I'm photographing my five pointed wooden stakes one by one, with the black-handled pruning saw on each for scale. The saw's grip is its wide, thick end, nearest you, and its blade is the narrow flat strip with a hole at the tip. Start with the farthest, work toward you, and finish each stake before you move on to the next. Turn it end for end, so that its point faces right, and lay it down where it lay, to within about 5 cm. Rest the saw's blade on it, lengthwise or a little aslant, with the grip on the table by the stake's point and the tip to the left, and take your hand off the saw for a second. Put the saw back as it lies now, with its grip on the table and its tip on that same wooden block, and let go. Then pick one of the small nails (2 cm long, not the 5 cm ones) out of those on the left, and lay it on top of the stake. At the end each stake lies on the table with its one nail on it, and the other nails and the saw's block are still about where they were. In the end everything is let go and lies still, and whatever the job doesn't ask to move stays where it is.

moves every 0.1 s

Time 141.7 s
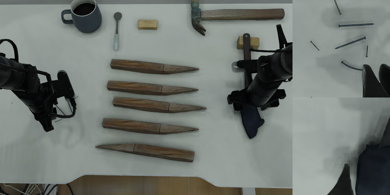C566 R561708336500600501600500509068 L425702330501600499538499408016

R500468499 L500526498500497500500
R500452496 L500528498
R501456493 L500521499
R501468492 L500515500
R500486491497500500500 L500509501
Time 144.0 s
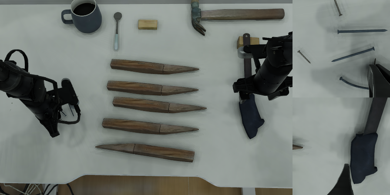C566 R561692336500600501600500509069 L425712330501600499541499409002

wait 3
L500497499
L500492499
L500480499
L500468499
L500468498
L500474494
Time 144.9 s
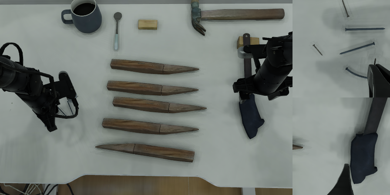C566 R561692336500600501600500509069 L425705332501600501541501409002

L500485492
L500491492
L501494493
L501494493
L501494494
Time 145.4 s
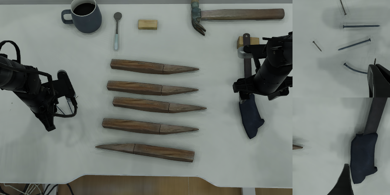C566 R561692336500600501600500509069 L425702331501600500541500409002

L501496495
L500497497
L500499498
hold
hold
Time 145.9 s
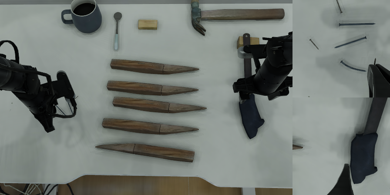C566 R561692336500600501600500509069 L425702330501600499541499409002

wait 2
L503499500500501500500
L507498500
L523495499500506500500
L537492497500510500500
L555492496500515500500
L566494496500518500500
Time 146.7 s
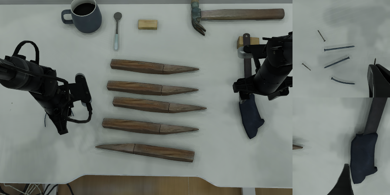C566 R561692336500600501600500509069 L436700328501600498531498405002

L573496497501519500500
L576497499501520500500
L576502498501520500500
L574505496500520500500
L567510496500518500500
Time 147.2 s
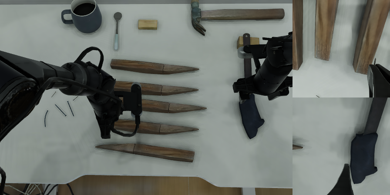C566 R561692336500600501600500509069 L470699325502600499499499400002

L561513497500516501500
L543514498500511501500
L527514500500507501500
L512511502500503501500
L504508503
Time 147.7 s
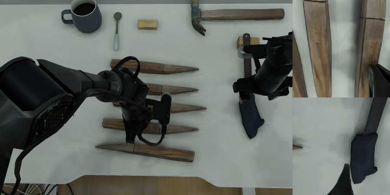C566 R561692336500600501600500509069 L484703323501600498486498401002

L502505503
L502503503
L502503503
L502502503
L501502503
L501502503
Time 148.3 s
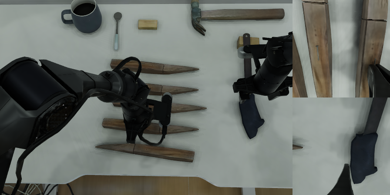C566 R561692336500600501600500509069 L484704323501600498485498401002

L501501502
hold
hold
hold
L500500500500500500540
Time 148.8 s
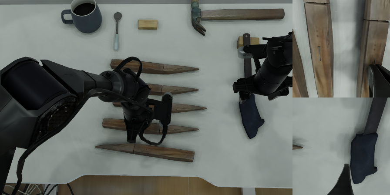C566 R561692336500600501600500509069 L485704324501600498485498401002

L500500500500500500540
L500500500500500500537
L500500500500500500516
L500497500500500500505
L500495500
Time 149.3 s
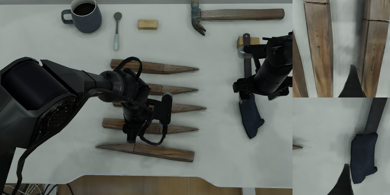C566 R561692336500600501600500509069 L484704323501600498485498401049

L504486494
L510477489501501501500
L521474475501501504500
L529477463501501506500
L532486458501500507500
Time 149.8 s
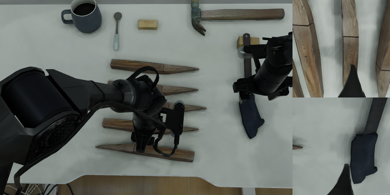C566 R561692336500600501600500509069 L491698314495600498483497401049

L533490460502500507500
L523494473502500505500
L513497484501499503500
L503500494
hold
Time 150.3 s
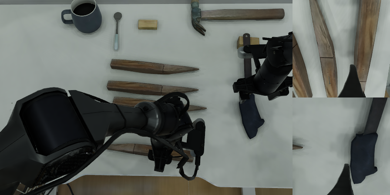C566 R561692336500600501600500509069 L499696305490599500483498401049

hold
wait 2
L499503501
L499505501
L498516502
L498526503
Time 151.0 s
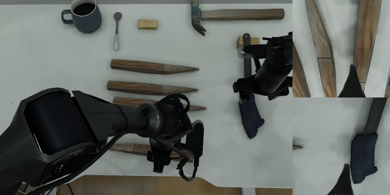C566 R561692336500600501600500509069 L498698304488599500484498401049

L498533504
L498535505
L499525504
L500516504
L502507504
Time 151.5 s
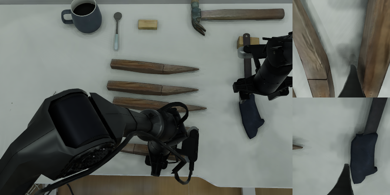C566 R561692336500600501600500509069 L496710305487599499483497401049

L502503504
L502501504
L502500503
L502500503
L501500503
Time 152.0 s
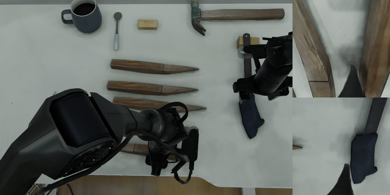C566 R561692336500600501600500509069 L496710305488599500484498401049

hold
hold
hold
hold
hold
L500500499500501500460
